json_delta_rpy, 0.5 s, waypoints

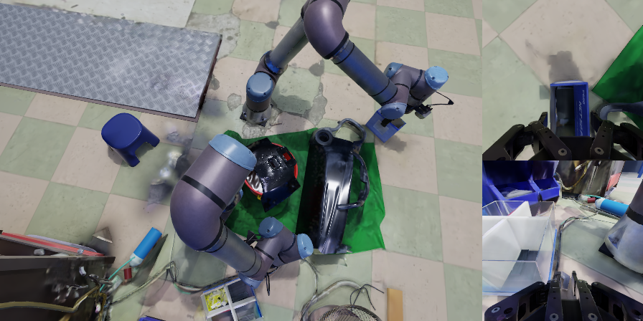R 190 -400 25, -56 -50 -67, -67 75 0, 21. L 606 442 98, 0 0 -100, -53 -85 0, 76. Camera 171 -354 1132, -13 33 -94, 93 35 0

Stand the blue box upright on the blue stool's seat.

{"right": {"position": {"x": -0.1, "y": -0.2, "z": -7.9}, "rotation": {"roll": -0.1, "pitch": 0.1, "yaw": 0.0}}, "left": {"position": {"x": 0.7, "y": 0.8, "z": 0.9}, "rotation": {"roll": 0.4, "pitch": -0.3, "yaw": 0.0}, "grip": 0.67}}
